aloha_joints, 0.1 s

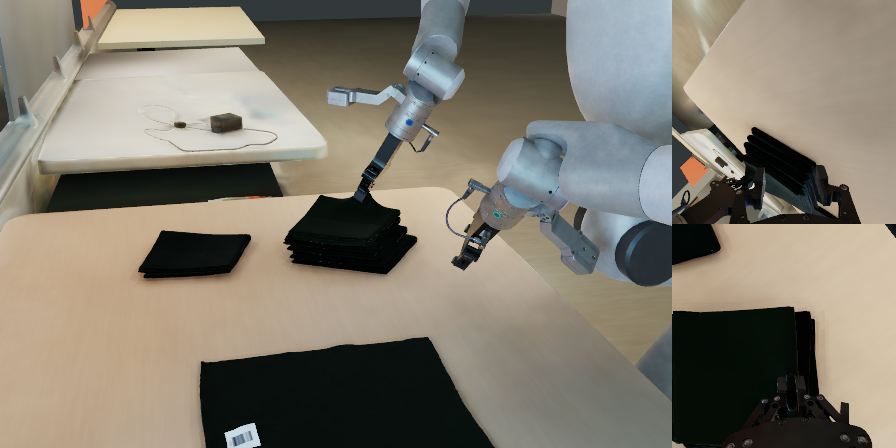R joints 77 64 -114 -124 131 -21 -71, 357 -279 88, 41 -26 -88, -53 -85 0, 9. L joints -39 48 79 -116 81 -35 -15, 251 -27 88, 3 -73 -68, 53 59 -61, 50. Camera 635 941 545, -17 -91 -38, -98 19 0
[-0.686, 0.843, 1.387, -2.028, 1.422, -0.604, -0.255, 0.70, 1.341, 1.118, -1.995, -2.164, 2.280, -0.370, -1.242, 0.13]

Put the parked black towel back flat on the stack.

[-0.686, 0.843, 1.387, -2.028, 1.422, -0.604, -0.255, 0.71, 1.323, 1.109, -2.005, -2.148, 2.269, -0.379, -1.225, 0.00]
